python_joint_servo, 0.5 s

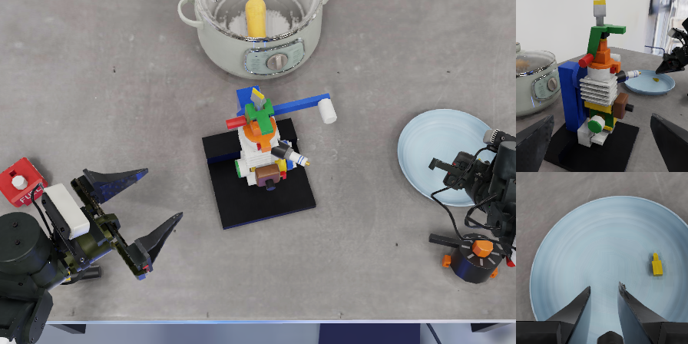R joints -10 81 38 -1 -7 17, 366 -349 73, 69 -2 -72, -31 -91 -27, 20. L joints -10 48 23 17 42 7, 264 137 221, 60 -79 -13, -80 -60 1, 80. Camera 2 6 878, 41 -1 -91, -2 -100 0
right.servo_j([-0.168, 1.406, 0.663, -0.013, -0.115, 0.304])
right.gripper.move(0.020)
left.servo_j([-0.178, 0.841, 0.398, 0.291, 0.734, 0.116])
left.gripper.move(0.080)

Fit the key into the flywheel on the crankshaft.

right.servo_j([-0.237, 1.496, 0.674, -0.006, 0.012, 0.050])
